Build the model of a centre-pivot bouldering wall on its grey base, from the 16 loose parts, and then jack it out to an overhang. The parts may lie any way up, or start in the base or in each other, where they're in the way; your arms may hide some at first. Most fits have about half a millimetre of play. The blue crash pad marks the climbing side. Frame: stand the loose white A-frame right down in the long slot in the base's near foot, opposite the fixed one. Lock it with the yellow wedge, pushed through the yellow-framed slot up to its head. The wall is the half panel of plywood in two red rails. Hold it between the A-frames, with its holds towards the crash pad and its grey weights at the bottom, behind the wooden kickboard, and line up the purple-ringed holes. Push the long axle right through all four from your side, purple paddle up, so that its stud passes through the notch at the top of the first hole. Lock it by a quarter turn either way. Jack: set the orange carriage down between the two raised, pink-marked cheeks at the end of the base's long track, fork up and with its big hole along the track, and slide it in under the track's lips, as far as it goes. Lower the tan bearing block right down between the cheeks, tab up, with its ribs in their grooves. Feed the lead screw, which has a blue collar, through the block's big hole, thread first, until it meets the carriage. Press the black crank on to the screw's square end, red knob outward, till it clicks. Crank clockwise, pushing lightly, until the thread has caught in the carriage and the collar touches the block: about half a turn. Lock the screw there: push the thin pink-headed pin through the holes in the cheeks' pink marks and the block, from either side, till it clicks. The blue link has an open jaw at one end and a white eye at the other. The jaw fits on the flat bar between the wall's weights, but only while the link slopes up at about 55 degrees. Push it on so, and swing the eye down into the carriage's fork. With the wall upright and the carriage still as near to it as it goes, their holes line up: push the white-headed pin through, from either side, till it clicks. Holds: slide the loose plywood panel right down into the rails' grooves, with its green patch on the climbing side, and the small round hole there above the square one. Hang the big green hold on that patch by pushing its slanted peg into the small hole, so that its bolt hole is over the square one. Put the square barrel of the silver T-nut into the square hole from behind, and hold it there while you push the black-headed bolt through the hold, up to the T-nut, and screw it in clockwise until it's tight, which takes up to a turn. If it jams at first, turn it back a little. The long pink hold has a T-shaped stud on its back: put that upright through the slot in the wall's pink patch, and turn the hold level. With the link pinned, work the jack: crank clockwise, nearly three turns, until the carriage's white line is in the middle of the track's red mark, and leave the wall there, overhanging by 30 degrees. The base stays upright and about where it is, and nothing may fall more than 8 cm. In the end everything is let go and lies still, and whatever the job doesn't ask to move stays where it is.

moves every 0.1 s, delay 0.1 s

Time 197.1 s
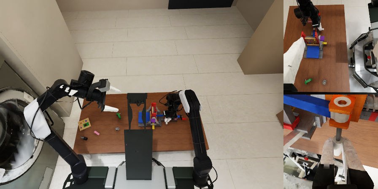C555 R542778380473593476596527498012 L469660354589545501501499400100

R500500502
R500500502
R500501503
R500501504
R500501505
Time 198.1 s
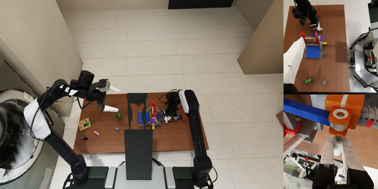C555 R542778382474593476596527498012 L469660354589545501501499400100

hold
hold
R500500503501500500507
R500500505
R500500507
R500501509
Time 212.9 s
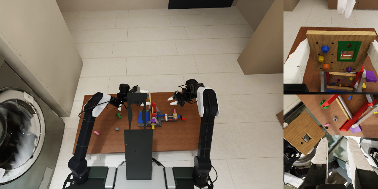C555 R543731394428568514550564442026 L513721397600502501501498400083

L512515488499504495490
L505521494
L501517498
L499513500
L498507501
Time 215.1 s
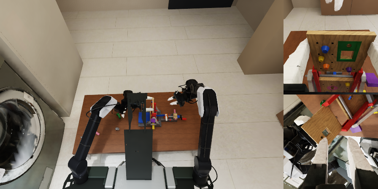C555 R543731394428568514550564442026 L516735394600498497497497400083

hold
hold
hold
L500505500500500500508
L500510501
L500516501
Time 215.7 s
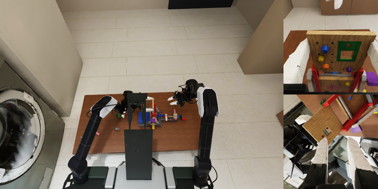C555 R543731394428568514550564442027 L516736394600498497497497400083

L500518501
L500516501
L500514501
L500507501
L500502501
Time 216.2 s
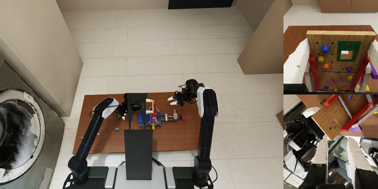C555 R543731394428568514550564442026 L516743394600498497497497400084

hold
hold
L500501500500500500514
L500501500500500500514
L500501500500500500509
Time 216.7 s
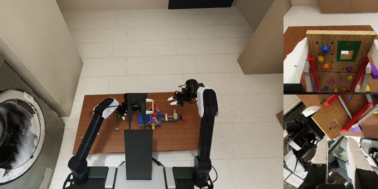C555 R543731394428568514550564442026 L516743394600498497496497400096

hold
L492498500
L485497500
L473497501
L467496502
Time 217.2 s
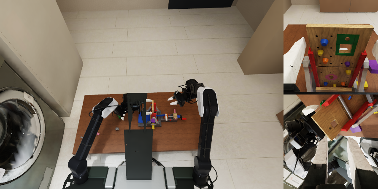C555 R543731394428568514550564442027 L511743393600498496496496400097

L458503508501494505475
L452509512500490510475
L446516514498485515487
L443521514498482518500
L441524507497483520500
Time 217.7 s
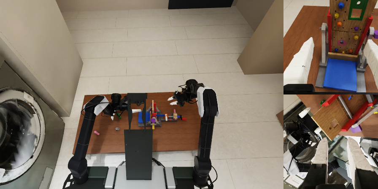C555 R543731394428568514550564442027 L491749399598513512513497401074

L441525502496484520500
L440524496496485520500
L440524492496486521500
L441524487495487521500
L443523484495488520500
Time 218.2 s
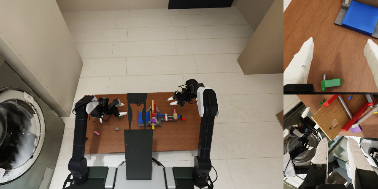C555 R543731394428568514550564442027 L458764399577552537541504409074

L452525483495490518500
L461527484495492515500
L482525492497496509500
L498525499498498504500
L506520501
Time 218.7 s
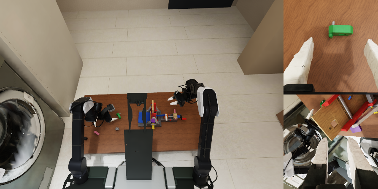C555 R543731394428568514550564442027 L443775395559569542550509414074

L508513502
L505504502
L503500502
L502499501
L502499500
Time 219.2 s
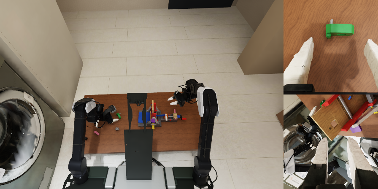C555 R543731394428568514550564442027 L444780396559569541550509414074

L502500500
L502500499
L502500499
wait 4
L502505502
L505509504
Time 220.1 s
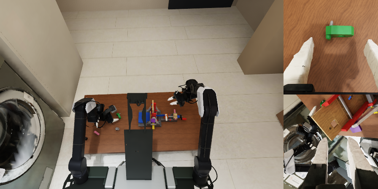C555 R543731394428568514550564442027 L445780396559569541550509414074

L509516505
L511519507
L509517505
L507513504
L503505504500500500460
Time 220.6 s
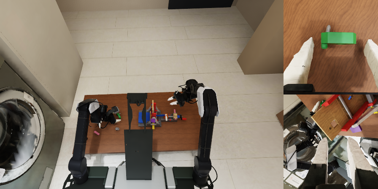C555 R543731394428568514550564442027 L449788398559570541550508414074

L501501502500500500460
L500499502501500500460
L500499501500500500460
L500500500500500500460
L500499501500500500460
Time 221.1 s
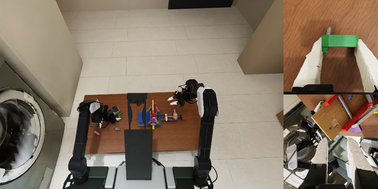C555 R543731394428568514550564442027 L449788398559569541550508414047

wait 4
L500493499
L500486499
L501473500
L503466500
L518472490495503508490
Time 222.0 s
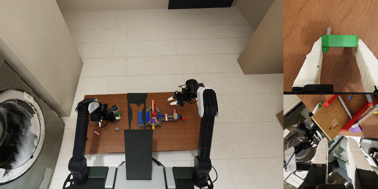C555 R543731394428568514550564442027 L449780398559570541550508414047

L531483480489507515490
L543494470487513518490
L542503466489514520490
L538506460490517521490
L535506456491520523490
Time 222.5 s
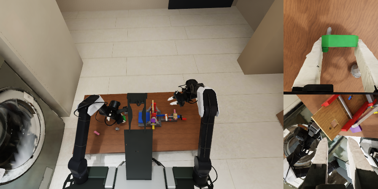C555 R543731394428568514550564442027 L463779383533593516532505405047

L529501457494523524490
L527496458496525524490
L522495464499525522490
L521496469501525520490
L514509479501518514490
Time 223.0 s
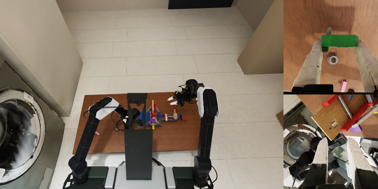C555 R543731394428568514550564442027 L471778366497600507493507400047

L511521487501512508490
L501524494500505504490
L499521496
L499515499
L498512501
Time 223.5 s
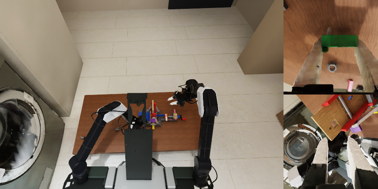C555 R543731394428568514550564442027 L475786361488599510478508403047

L498508500
L498504500
L499502501
L499502501
L499501501
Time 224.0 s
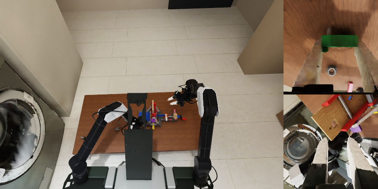C555 R543731394428568514550564442027 L474788361488599510478507403047

L499501500
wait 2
L499501500500500501515
L499500500500500500515
L500500500500500500512
hold
L501491499
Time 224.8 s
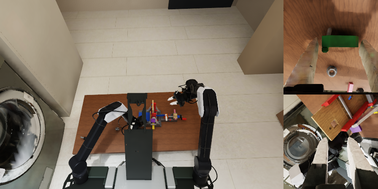C555 R543731394428568514550564442027 L474788361488599510478507403060

L503482498
L506470499
L509462500
L500476499493499488513
L491492497485498477513
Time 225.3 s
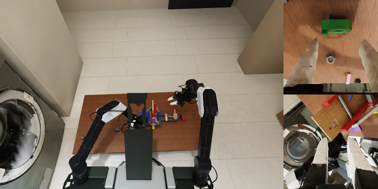C555 R543731394428568514550564442027 L477778359494600504477502403066

L478500503486496472507
L476500506490497469500
L478496508496498471500
L480493509501498474500
L487500506503499479500
